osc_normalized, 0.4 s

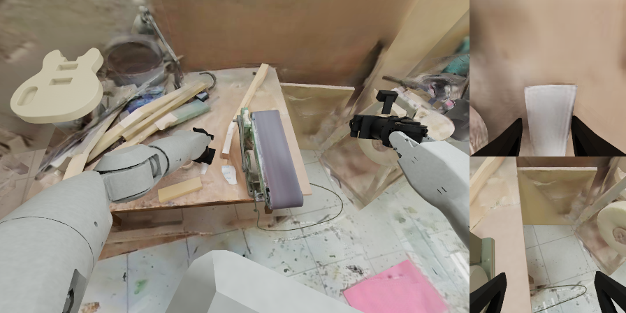R 739 -111 394, 71 26 -65, 33 -94 -1, 78. L 593 434 13, 7 2 -100, 16 -99 -1, 44. Base. Head 24 58. Camera 128 78 968, 49 21 -85, 40 -92 0

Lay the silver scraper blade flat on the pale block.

[0.000, 0.000, 0.000, 0.000, 0.000, 0.000, -0.77, 0.002, -0.013, -0.004, -0.001, 0.003, -0.004, 0.30, 0.000, 0.000, 0.000, 0.000, 0.000]
